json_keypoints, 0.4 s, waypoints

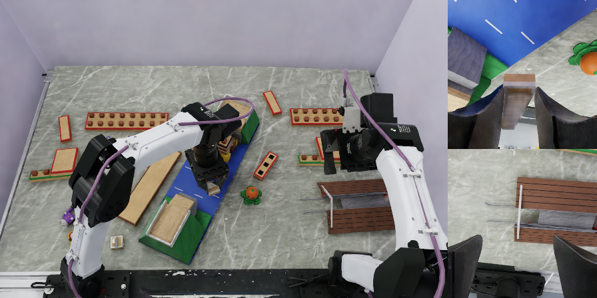R 243 -312 186, 42 6 -91, 11 -99 -1, 78. L 241 5 90, 1 -3 -100, 36 -93 3, 31. Camera -189 9 974, 52 -4 -85, -2 -100 3
{"right": {"points": [192.9, -319.1, 294.2, 237.8, -263.7, 185.9, 249.1, -361.2, 185.1]}, "left": {"points": [239.2, 8.5, 210.1, 249.6, -19.1, 91.0, 231.4, 28.6, 89.3]}}

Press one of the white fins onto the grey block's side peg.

{"right": {"points": [193.0, -318.9, 294.1, 237.7, -263.4, 185.6, 249.0, -361.5, 185.0]}, "left": {"points": [181.1, -77.9, 183.1, 190.0, -90.9, 63.7, 179.4, -73.6, 62.8]}}
